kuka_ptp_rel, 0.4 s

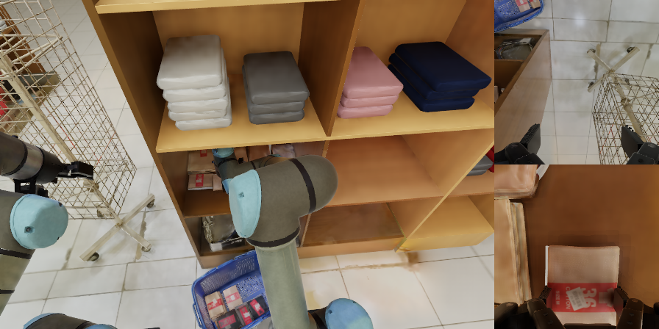R joints 105 -59 102 -150 -91 -74, 619 -10 28, 27 5 -96, -96 2 -27, 67. L joints 73 -126 111 -103 -81 -16, 374 375 414, 47 3 -88, -3 100 1, 88. Camera -110 -64 951, 66 -4 -75, -9 -100 -3

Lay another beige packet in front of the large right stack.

R: PTP_REL {A1 -0.53, A2 1.93, A3 -2.66, A4 0.63, A5 0.12, A6 -0.53}
R: GRIP(26.4)
